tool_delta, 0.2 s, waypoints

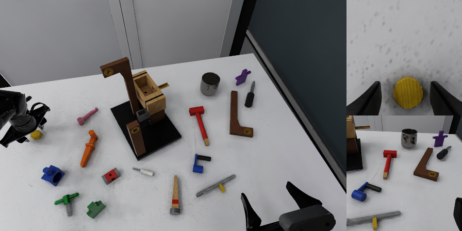R 212 486 132, -20 33 92, 97 -4 23, 104. L -480 619 371, -30 94 17, 51 0 86, 51. Camera 646, 0 81 58, 100 0 0

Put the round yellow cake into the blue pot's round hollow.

R500500500 L501502504500500500499
